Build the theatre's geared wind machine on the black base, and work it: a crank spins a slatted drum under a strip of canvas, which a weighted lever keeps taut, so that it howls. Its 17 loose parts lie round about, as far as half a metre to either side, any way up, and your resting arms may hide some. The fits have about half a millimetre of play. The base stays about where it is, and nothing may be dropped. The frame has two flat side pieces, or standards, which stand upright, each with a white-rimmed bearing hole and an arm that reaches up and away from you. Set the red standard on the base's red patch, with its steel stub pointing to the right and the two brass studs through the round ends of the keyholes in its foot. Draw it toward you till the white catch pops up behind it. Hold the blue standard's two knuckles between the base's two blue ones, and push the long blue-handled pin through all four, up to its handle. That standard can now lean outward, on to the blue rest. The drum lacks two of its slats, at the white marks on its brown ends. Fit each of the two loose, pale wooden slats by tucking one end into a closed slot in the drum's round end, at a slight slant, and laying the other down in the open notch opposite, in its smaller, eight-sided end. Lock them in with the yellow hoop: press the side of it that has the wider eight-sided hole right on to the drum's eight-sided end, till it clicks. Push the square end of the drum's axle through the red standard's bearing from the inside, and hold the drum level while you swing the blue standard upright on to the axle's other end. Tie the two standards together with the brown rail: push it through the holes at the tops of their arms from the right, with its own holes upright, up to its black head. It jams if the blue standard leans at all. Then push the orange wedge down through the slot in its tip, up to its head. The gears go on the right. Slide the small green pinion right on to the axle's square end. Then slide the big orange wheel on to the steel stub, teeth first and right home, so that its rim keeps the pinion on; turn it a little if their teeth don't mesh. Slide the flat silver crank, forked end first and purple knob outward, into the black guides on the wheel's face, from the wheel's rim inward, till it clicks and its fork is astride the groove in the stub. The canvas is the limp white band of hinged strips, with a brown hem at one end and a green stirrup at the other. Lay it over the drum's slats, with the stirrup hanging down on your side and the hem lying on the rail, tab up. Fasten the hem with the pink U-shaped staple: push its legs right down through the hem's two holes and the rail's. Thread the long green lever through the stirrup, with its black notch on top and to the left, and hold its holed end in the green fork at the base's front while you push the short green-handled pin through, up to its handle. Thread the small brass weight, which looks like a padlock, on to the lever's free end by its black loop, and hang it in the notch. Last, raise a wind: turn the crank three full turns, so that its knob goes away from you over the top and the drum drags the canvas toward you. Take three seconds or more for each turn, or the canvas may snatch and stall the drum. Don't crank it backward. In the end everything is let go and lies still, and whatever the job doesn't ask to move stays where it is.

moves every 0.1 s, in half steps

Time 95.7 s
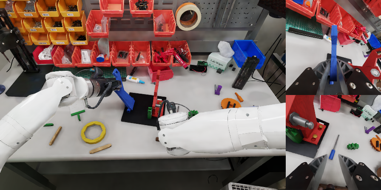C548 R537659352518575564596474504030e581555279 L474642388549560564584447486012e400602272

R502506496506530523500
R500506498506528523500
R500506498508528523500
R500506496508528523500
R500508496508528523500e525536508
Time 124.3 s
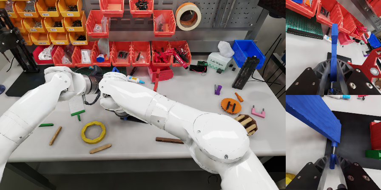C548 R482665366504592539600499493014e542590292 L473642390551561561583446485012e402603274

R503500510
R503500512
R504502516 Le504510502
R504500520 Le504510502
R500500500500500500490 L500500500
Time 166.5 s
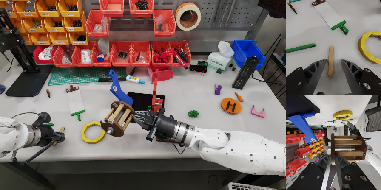C548 R491629343408494539461492408009e609591272 L411666338509587549598500482038e409542249

L500494502
L492492503
L486492503
L482490506
L486492503
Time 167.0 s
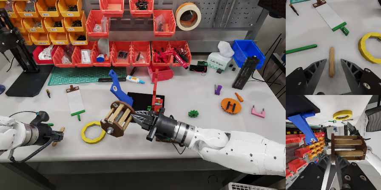C548 R491629343408494539461492408009e609591272 L410665339509587549598500481038e408542249

L490494503
L494498501
L496498502
L496498502
hold
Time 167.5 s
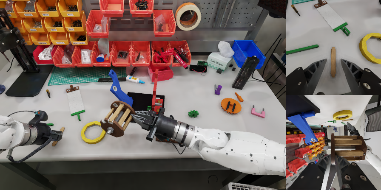C548 R491629343408494539461492408009e609591272 L409664339509587549598500481038e408542249

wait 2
L500508502500500500493
L500516502500498500493
L500522502
L502522502
L502512502500500498469
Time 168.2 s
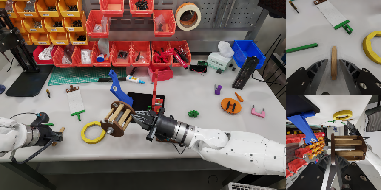C548 R491629343408494539461492408009e609591272 L409668339509587549598500482024e407544250

L502504502500500498469
L500502502502500500483
L502502500500500500487
L502504496500500500487
L504502498500500498487
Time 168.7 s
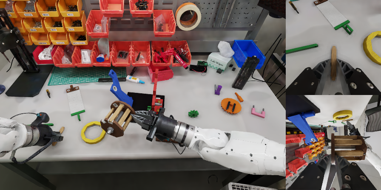C548 R491629343408494539461492408009e609591272 L409668340509586549598500482014e407544250

L502488496
L499474494
L497458490
L496450480
L497468486
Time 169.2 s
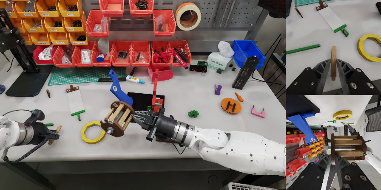C548 R491629343408494539461492408009e609591272 L409660337509587549598500482014e410539246

L498490496
hold
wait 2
L540476500493504487490
L581454502483510474490
L592434515485512469490
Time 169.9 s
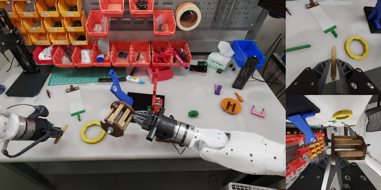C548 R491629343408494539461492408009e609591272 L420654336523588540596485479014e411538245

L590434515485510469490
L592438513483510472490
L592438513483512472490e492514523
L594438511483512470490e493516531
L594438513483510468490
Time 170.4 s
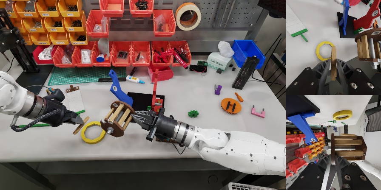C548 R491629343408494539461492408009e609591272 L445639336551583521585454475014e412539252

L594438513481512470490
L592440513481512472490
L592440511481512472490e542496562
L593440509481512472490e553496565
L551468507489506487490
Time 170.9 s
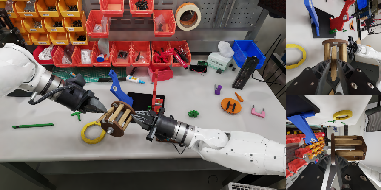C548 R491629343408494539461492408009e609591272 L468624337572569501568430478014e419540265

L513492507
L498500504
hold
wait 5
L500502504504498498490
L501504508506496497490
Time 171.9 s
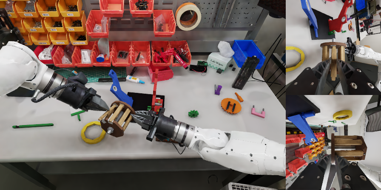C548 R491629343408494539461492408009e609591272 L469624339573569502567430478014e420540266

L500506504e527486507
L502504502e538482514
L500504502
L501502506
L501502506
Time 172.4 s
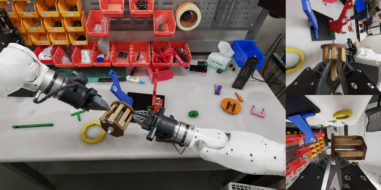C548 R491629343408494539461492408009e609591272 L470624340573568503567429478014e425538268

L502502504e532490515
L502500504e538488516
L500502504
hold
hold
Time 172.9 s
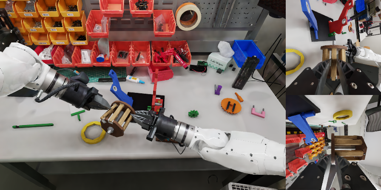C548 R491629343408494539461492408009e609591272 L470625341573568503567429478014e429537270

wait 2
L502500500504494500490
L502502498510490497490
L502502496510490497490
L502502496508490495490e504486481
L502504496508490495490e506486483
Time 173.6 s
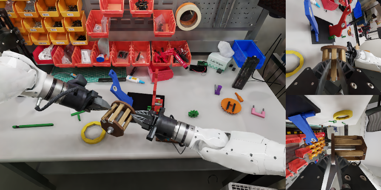C548 R491629343408494539461491408009e609591272 L471625341574566514567429478014e429534266

L503504494508492497490
L504504496504496500490
L502502496
hold
hold
L502502498502498498490
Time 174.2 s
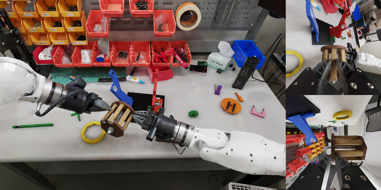C548 R491630343408495539461491408009e609591272 L471625341574565518567430478014e430532263

L500502498506496497490
hold
hold
hold
hold
L500500500500498500514
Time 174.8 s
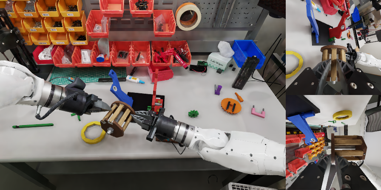C548 R491629343408494539461492408009e609591272 L471626341574564521567429477015e429532262

L500500500500498500508
L500500500500500500505
hold
hold
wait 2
L488490497
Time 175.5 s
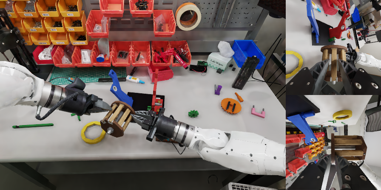C548 R491629343408494539461492408009e609591272 L471625340574564521567429478022e429532262

L475480494
L459466492
L448456487
L465472495
L488492501
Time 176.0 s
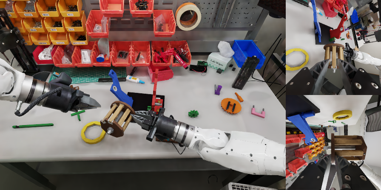C548 R491629343408494539461492408009e610591271 L462618338574564521567429477022e427531257

hold
hold
R518476496490510501492 L486518503497502512508
R535452492482520504492 L473538507496504524508
R533450491488518503492 L479530508498504522505
R530456499486518503492 L477532508496504522500
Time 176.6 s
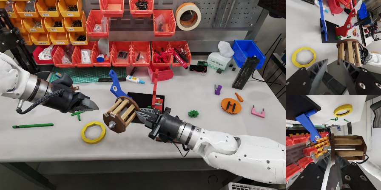C548 R496623343413498550451481415009e615587265 L458624339565574518576439477029e430531260

R531454507480524506492 L469544511493504531500
R517456526481528508492 L465550512493504535500
R498466542481526508492 L465548512493504535500
R479484552483524508492 L467546509493504533500
R468492557485522508492 L469544511495504531500
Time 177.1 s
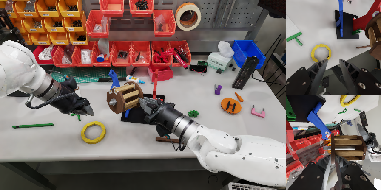C548 R498617354429504570433463435009e614583265 L449637342541590512590462478029e440531268

R470498539489514507492 L479530508496504520500
R470496541489514507492 L479530506494504521500
R471500555487520507492 L473536509495504527500e547512531
R472496543491514507492 L481530508496504520500e545510528
R479498512 L477528508494502521500
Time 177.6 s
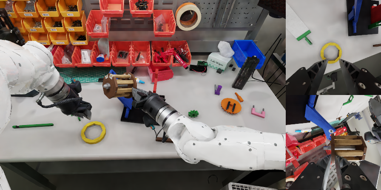C548 R492617365439508579428453449009e604582276 L443645344523597506595479476029e449533275

R494498503 L473532509494502523500
L479530508496504520500
L488516503497502512500
R498496498 L490512503497502510500
R498496498 L490514505497502510500
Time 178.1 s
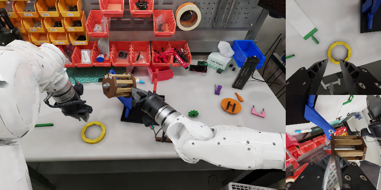C548 R492617365439508579428453449009e604582276 L438650345509600503596492475029e455536279

L490516505497502510500e530514515
L492512505499502508500e532512515
L488510503499502508500
L488510503497500508500
L490512503497500510500
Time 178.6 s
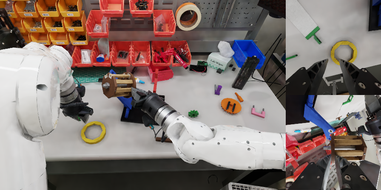C548 R492617365439508579428453449009e604582276 L436654346502600500597499474029e460539282

L494508503499502506500
hold
Le510502501
Le510502501
hold
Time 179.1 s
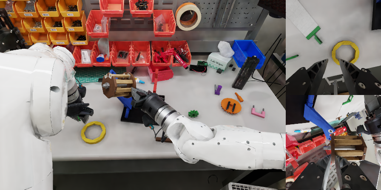C548 R492617365439508579428453449009e604582276 L436654346500600500596500473029e462540284

hold
hold
L500522502
L500542502
L500548498500498500500
L502544498
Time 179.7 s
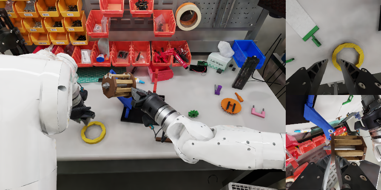C548 R492617365439508579428453449009e604582276 L435661347500600501596501474029e462543286

L502538496
L502532496
L502518496500500500470
L502506496500500500470
L502500498498500500484
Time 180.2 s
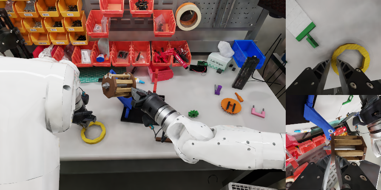C548 R492617365439508579428453449009e604582276 L435666347499600501597501474014e462545288

L502500498498500500487
L502500500500500500487
L500500500500500500487
L500486498
L500472498
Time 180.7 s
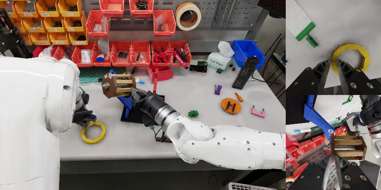C548 R492617365439508579428453449009e604582276 L436665347500600500597500474014e462545287

L498454500
L498446500
L498464502
L498488504
hold
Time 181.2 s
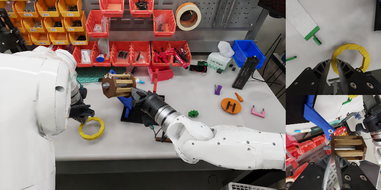C548 R492617365439508579428453449009e604582276 L436657347500600500597500474014e462540283

hold
L502470502509506489490
L507440505518514478490
L505426506522514474490
L508428503522514474490
L506428503522514474490
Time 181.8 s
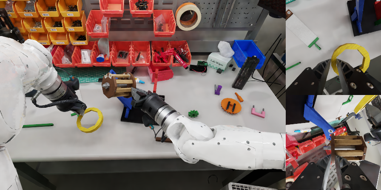C548 R492617365439508579428453449009e604582276 L438641349519597515591488461014e452532273

L506428503522514476490
L507428505524512476490
L509428505524512476490e436484444
L506430503524512476490e434490444
L511426507526514475490
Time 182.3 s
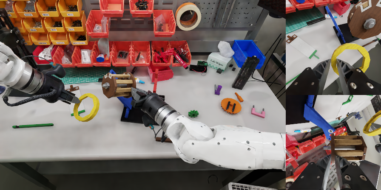C548 R492617365439508579428453449009e604582276 L440623350542585531582479446014e438528261

L511432507526514477490
L511434511528512479490
L522450522528510479490
L533466529528510477490
L544486534526510479490
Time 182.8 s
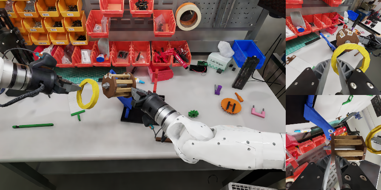C548 R492617365439508579428453449009e604582276 L445610356560566545571481432014e427529254

L542494534522508484490
L539500526517506486490
L521500514509504491490
L519500510507504493490e478514502
L520498516509504493490
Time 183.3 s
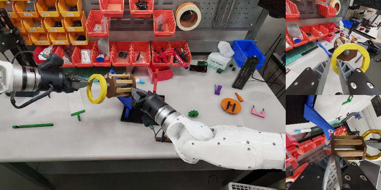C548 R492617365439508579428453449009e604582276 L452609361568554549566484427014e421533255

L520498516509502493490
L515500513507502493490
L515500509505502493490
L513500511506502495490
L513498511508502495490
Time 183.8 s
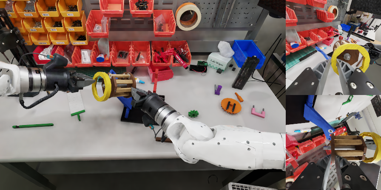C548 R492617365439508579428453449009e604582276 L456609364571548551564486425014e419536257

L513498511506502495490
L509500507
L502498504
L500496502
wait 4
L505502506
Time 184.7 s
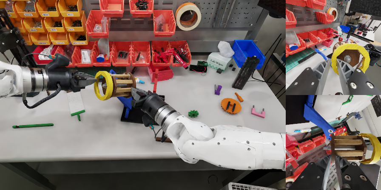C548 R492617365439508579428453449009e604582276 L457609365572546552563486424014e418537258

L507506507
L507506505
L507504507
L509506507
L507506505
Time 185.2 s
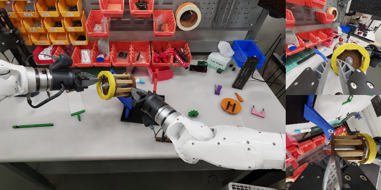C548 R492617365439508579428453449009e604582276 L459610367572546552563486424014e419537260

L506504503
L506502503
L506502503
L506504503
L507504505
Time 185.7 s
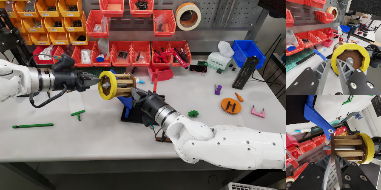C548 R492617365439508579428453449009e604582276 L460611368572546552563486424014e419538260

L506504503
L506504503
L508504503
L508504503
L504502502
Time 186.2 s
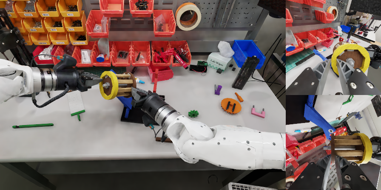C548 R492617365439508579428453449009e604582276 L461612368572546552564486424014e419538261

L504502502
hold
hold
L502500500500502500514
L502500500500502500506
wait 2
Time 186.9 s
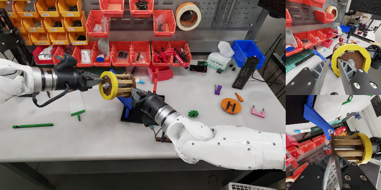C548 R492617365439508579428453449009e604582276 L461612369572546551563486424020e419538262

hold
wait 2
L489494493
L479488486500498500500
L481490492
L485492489
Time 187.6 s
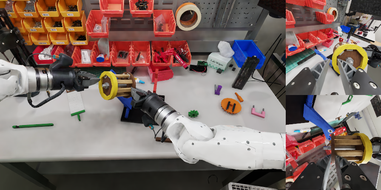C548 R492616365439508579428453449009e604582276 L459610367572546552563486424019e419537259

L485492487
L483492490
L487494489
L487494491
L487494491
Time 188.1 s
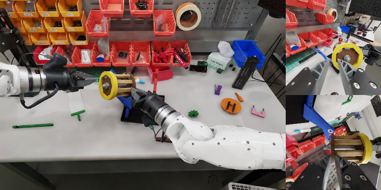C548 R492616365439508579428453449009e604582276 L455608364572546552563486424019e418537257

L487494491
L489494493
L494498497
hold
hold
hold
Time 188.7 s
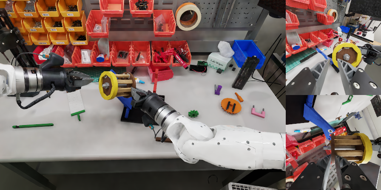C548 R492616365439508579428453449009e604582276 L454607363572546552563486424019e418537256

R504480504501510494493 L501502528496494500481
R507458505503518488492 L504502560492490501481
R496436498505518487492 L508496576492490501493
R489450495505510493492 L505496550496494502500
R494456497505510491492 L505498550496492502500
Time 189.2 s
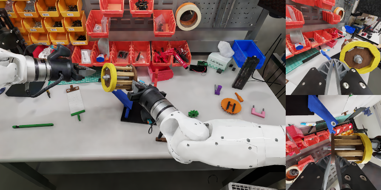C548 R494608367452512587417460460009e599573277 L455608376568550554569482430000e421539265

R506460503503518488492 L507502566492488501500
R503448506505518485493 L509502573490488503500
R503470506505520485492 L509520567490488503500
R511494509504522483492 L508536560492486503500
R507506507503518486492 L504540544492488501500
